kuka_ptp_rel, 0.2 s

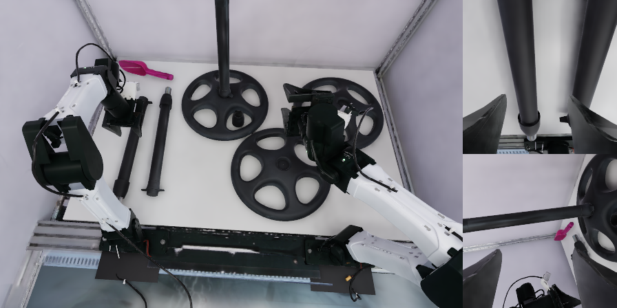R joints 37 64 48 0 30 95, 341 -119 284, 97 10 -23, -22 -9 -97, 75. L joints 10 104 83 -62 3 11, 327 367 103, 15 -3 -99, -1 -100 3, 66. Camera -107 9 825, 46 2 -89, 6 -100 0

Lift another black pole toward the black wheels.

R: GRIP(75.9)
L: PTP_REL {A1 0.42, A2 0.91, A3 0.40, A4 -0.69, A5 -0.36, A6 -0.02}
L: GRIP(65.0)
